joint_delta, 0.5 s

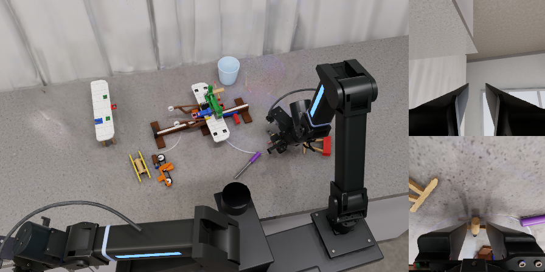R joints -4 125 37 22 -11 -20, 340 -245 17, 42 16 -89, -32 95 2, 31. L joints 72 43 24 -21 0 0, 84 499 261, 23 72 -65, -95 32 1, 22. Camera -237 174 1146, 50 -14 -85, -28 -96 0

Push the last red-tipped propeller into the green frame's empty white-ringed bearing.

R499501498507504499469 L500500500500500500499
